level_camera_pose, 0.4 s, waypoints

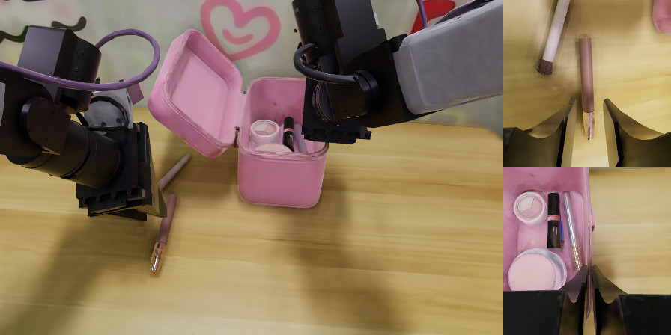R 107 352 470, 9 57 82, 99 0 -11, 5. L -124 409 372, 36 79 50, 93 -36 -10, 27. Camera 458, 1 67 74, 100 -1 0
R527588368509557582599500489005 L469602343536579550593464490027

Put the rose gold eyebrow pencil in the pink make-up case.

R527588368509557582599500489000 L471609344533579552593465494026
